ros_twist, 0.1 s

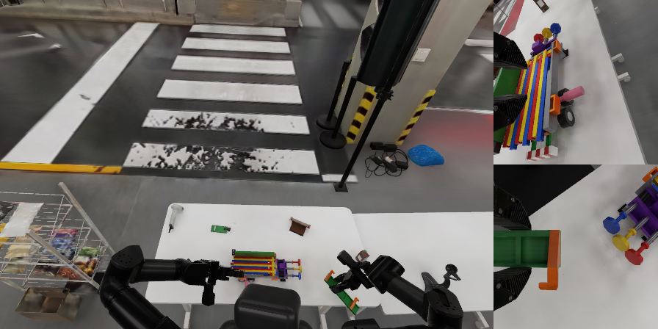R 323 -408 106, 11 37 -92, 72 -67 -18, 45. L 364 61 162, 25 -64 -73, 41 75 -52, 32. Camera -95 78 1398, 69 -4 -72, -2 -100 3

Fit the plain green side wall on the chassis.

right_twist: {linear: {x: -0.009, y: 0.080, z: 0.017}, angular: {x: 0.32, y: -0.02, z: -0.42}}
right_gripper: {position: 0.000}
left_twist: {linear: {x: -0.003, y: -0.098, z: 0.004}, angular: {x: -0.21, y: -0.55, z: -0.19}}
left_gripper: {position: 0.032}
